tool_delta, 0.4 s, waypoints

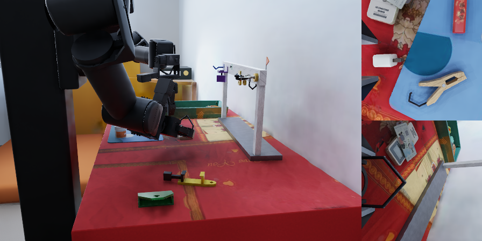R 8 271 929, 53 43 73, 81 0 -59, 66. L -55 266 1230, 0 100 0, -55 0 84, 46. Camera 334, 0 24 97, 100 0 0

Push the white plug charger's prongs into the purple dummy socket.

R485497512500499500460 L500500521500500500499
